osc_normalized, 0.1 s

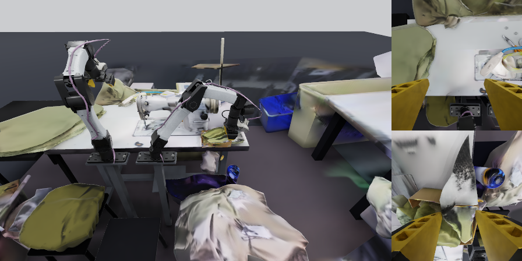R 118 -534 59, -2 9 -100, -100 -5 2, 57. L 274 175 308, 45 1 -89, -1 -100 -1, 94. Camera -680 -323 712, 79 -2 -61, -2 -100 0

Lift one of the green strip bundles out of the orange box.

[0.000, -0.009, -0.013, -0.006, 0.002, 0.005, -0.18, 0.000, 0.000, 0.000, 0.000, 0.000, 0.000, -1.00]
